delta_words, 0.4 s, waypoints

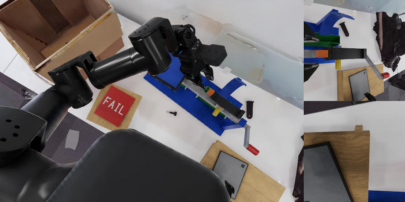R 283 878 -202, 31 86 40, 53 -51 68, 107. L 188 652 199, 55 71 -44, -62 0 -78, 35. Camera 966, 0 98 20, 100 0 0

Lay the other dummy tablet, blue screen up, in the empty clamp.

R right 7 down 12 away 7 tipaway 0 open 1 L right 14 down 21 near 12 tipaway 0 open 1
